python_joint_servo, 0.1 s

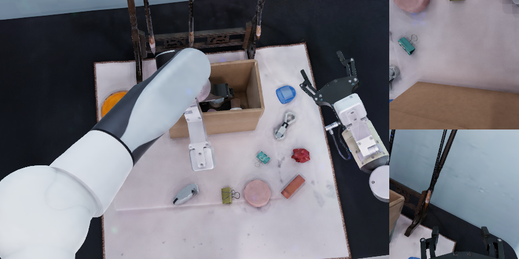R joints 13 34 -25 -81 14 -8 -2, 604 -225 147, 95 31 -3, 30 -88 38, 69. L joints -79 0 106 -32 32 -39 -32, 595 -12 45, 25 -30 -92, -3 95 -31, 44. Camera 170 48 999, 35 -1 -94, -4 -100 0
right.servo_j([0.225, 0.601, -0.429, -1.413, 0.239, -0.142, -0.038])
right.gripper.move(0.069)
left.servo_j([-1.375, -0.004, 1.850, -0.560, 0.554, -0.677, -0.557])
left.gripper.move(0.044)

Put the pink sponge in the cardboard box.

left.servo_j([-1.380, 0.001, 1.847, -0.568, 0.550, -0.675, -0.563])
left.gripper.move(0.050)
